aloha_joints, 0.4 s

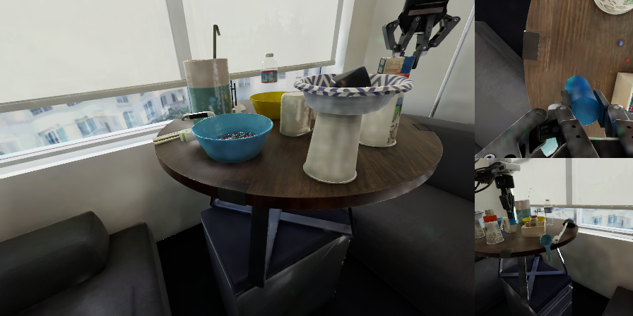R joints 5 -29 -21 -133 -12 108 41, 395 -145 151, 1 0 -100, 77 64 1, 30. Camera 193 490 196, 75 -47 -47, -56 -82 -7
[0.090, -0.500, -0.363, -2.322, -0.201, 1.879, 0.708, 0.34]

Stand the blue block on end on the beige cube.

[0.125, -0.555, -0.243, -2.230, -0.154, 1.699, 0.846, 0.00]
